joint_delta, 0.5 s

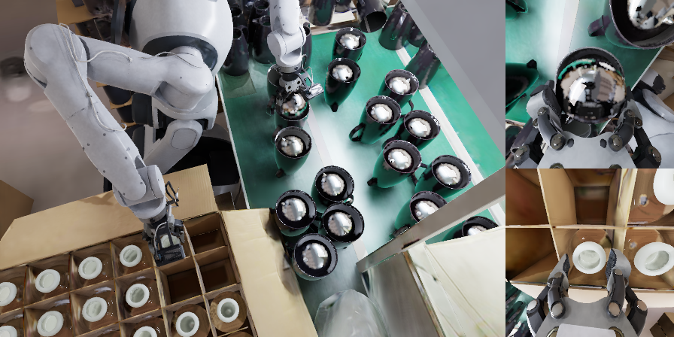R joints -26 84 -16 -130 32 17 31, -81 -588 238, 9 -33 -94, -97 -25 -1, 68. L joints -8 -81 9 -100 -2 30 -60, 333 -99 205, 15 -26 -95, -87 -50 -1, 104. Camera 129 -823 1147, 4 45 -89, 100 -8 0

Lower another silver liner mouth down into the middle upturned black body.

R505489493505496505494501 L506498505504504499505459
